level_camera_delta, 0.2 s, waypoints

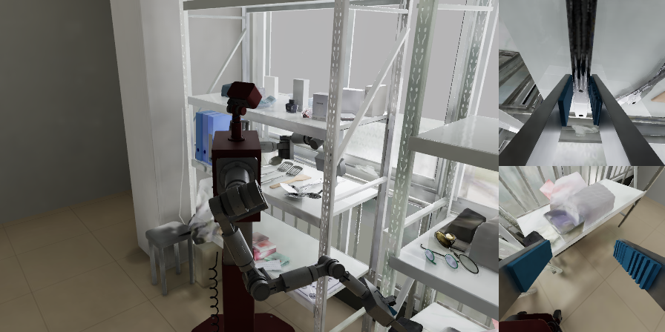R 502 931 1016, 74 67 0, 1 -2 -100, 74. L 434 749 1789, 26 93 26, -72 1 69, 18. Base. Head 50 46. Camera 825, 0 34 94, 100 0 0

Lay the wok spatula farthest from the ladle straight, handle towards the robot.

R500500500 L496500505501499501482 E500500
